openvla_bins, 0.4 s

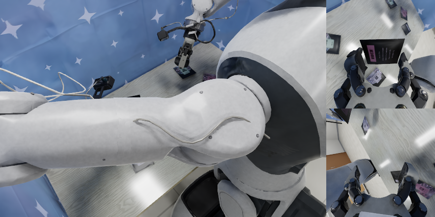R 67 -161 922, -31 92 21, 4 -21 98, 102. L -115 0 832, 46 -16 87, 86 -14 -48, 82. Camera 833, 0 -59 -81

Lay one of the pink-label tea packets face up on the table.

106 148 111 43 170 162 196 169 96 131 213 165 111 149
